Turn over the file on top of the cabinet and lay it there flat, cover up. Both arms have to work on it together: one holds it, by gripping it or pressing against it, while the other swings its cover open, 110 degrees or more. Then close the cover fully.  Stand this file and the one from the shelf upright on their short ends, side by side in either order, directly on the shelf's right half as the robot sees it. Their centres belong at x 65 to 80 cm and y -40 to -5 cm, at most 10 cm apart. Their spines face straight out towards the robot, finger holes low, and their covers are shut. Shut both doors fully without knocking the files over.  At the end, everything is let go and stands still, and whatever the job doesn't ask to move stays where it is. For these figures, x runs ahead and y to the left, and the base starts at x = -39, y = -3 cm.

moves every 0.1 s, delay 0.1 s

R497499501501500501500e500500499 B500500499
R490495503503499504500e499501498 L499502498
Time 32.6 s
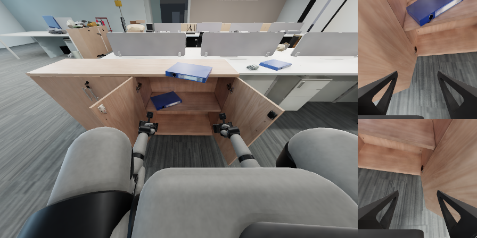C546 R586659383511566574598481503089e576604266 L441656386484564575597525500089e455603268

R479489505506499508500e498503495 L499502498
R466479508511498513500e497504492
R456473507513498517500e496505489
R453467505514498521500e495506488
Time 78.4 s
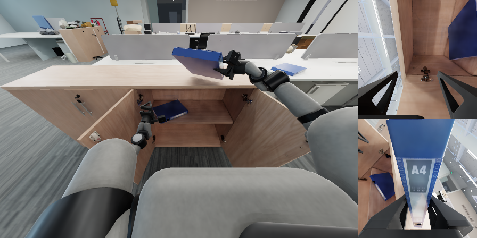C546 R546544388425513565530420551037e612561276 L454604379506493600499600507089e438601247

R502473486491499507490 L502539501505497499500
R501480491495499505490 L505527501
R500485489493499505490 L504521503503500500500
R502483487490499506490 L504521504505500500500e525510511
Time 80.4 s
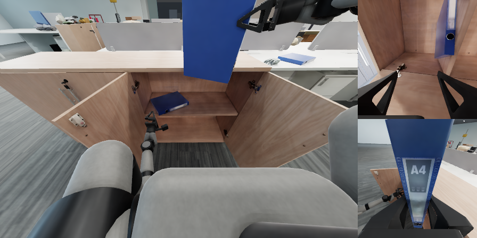C546 R548506367415522547547494588037e615538274 L453626381500483598500598517089e469614254

R503527498496501503490 L502517501
R501527499 L502517501
R500528498 L502519501
R500536499501501501490 L502523501
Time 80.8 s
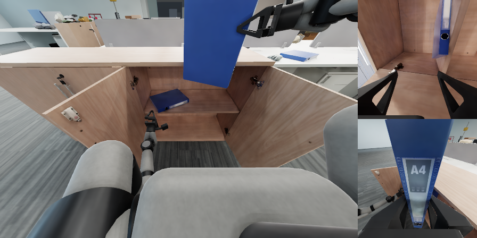C545 R550509367415522547548499588037e617540274 L453623380499481598500598519089e470613253

R500531501 L502519501
R500529500 L502520501
R500528499 L502521502
R501535500 L502524502
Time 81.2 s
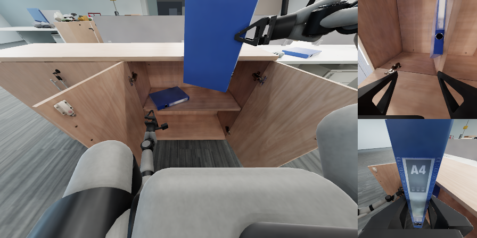C546 R551516366415521549550501587037e617545271 L455623380501480598500598520089e470614253

R501530501 L502518502
R501529501 L502518502e498520501
R500527500503501500490 L502518502e498527500
R500535500 L502523502502501501500e498533500
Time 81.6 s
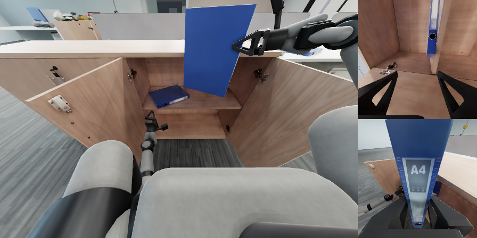C546 R555518362416521550551500586037e619546264 L458621377502482598500598518089e472610249

R501531501 L502519502e500525501
R501530502 L502515502
R501530501e502521493 L502514502
R501536501501501500490 L503515502e502519502
